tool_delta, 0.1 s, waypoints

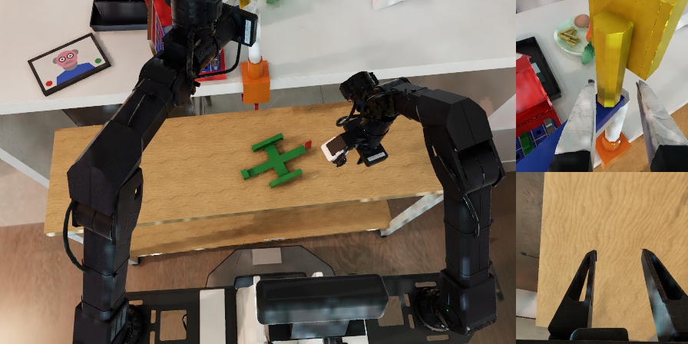R 242 795 372, -2 100 -2, -40 1 91, 39. L -25 471 519, 41 25 88, 91 -2 -42, 32. Camera 705, 0 93 38, 100 0 0

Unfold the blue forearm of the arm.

R500500500501501501499 L497498506500499500468
